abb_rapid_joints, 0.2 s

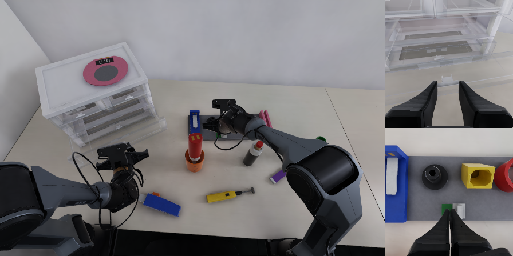R joints 25 112 -75 -20 36 41, 405 -96 76, 42 3 -91, 8 -100 0, 0. L joints -53 93 -15 -79 -60 19, 282 257 106, 83 34 -44, 37 -93 -1, 29. Camera 3 -2 709, 53 3 -85, 7 -100 1
T_ROB_R: MoveAbsJ [24.6,112.2,-74.8,-19.5,35.5,41.0], vmax, fine, tool0;
T_ROB_R: g_MoveTo 0.0;
T_ROB_L: MoveAbsJ [-52.5,93.5,-14.9,-78.9,-60.3,19.0], vmax, fine, tool0;
T_ROB_L: g_MoveTo 28.6;

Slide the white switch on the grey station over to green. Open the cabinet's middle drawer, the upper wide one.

T_ROB_L: MoveAbsJ [-56.1,91.9,-13.8,-82.8,-60.6,19.7], vmax, fine, tool0;
T_ROB_L: g_MoveTo 0.0;
